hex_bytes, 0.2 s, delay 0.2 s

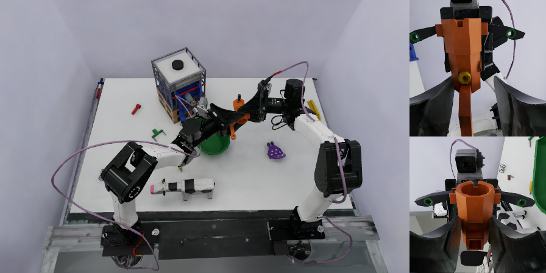R 147 717 539, -98 12 16, 13 99 6, 36. L 141 711 508, 81 -16 56, -14 -99 -8, 54. Camera 981, 2 86 52, 100 -2 0

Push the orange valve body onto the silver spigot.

7FB7FE803800800800FFF8008008008008008006BB
